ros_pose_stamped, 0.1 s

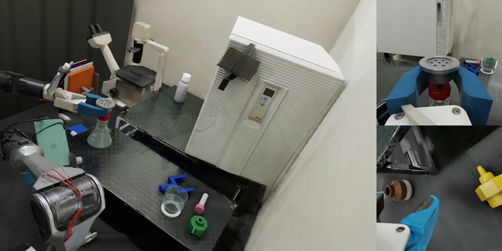R 199 4 120, 52 37 -77, -46 -64 -62, 59. L 407 -80 294, 43 -90 -1, -90 -43 2, 41. Camera -253 -536 786, 83 21 -51, 40 -87 29
right_pose: {position: {x: 0.1990, y: 0.0039, z: 0.1205}, orientation: {x: -0.885, y: 0.319, z: -0.193, w: 0.278}}
right_gripper: {position: 0.0586}
left_pose: {position: {x: 0.4069, y: -0.0802, z: 0.2943}, orientation: {x: 0.604, y: -0.374, z: 0.593, w: 0.379}}
left_gripper: {position: 0.0405}

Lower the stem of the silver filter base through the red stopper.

right_pose: {position: {x: 0.1990, y: 0.0039, z: 0.1206}, orientation: {x: -0.885, y: 0.320, z: -0.193, w: 0.278}}
right_gripper: {position: 0.0597}
left_pose: {position: {x: 0.4057, y: -0.0798, z: 0.2867}, orientation: {x: 0.600, y: -0.375, z: 0.592, w: 0.385}}
left_gripper: {position: 0.0000}
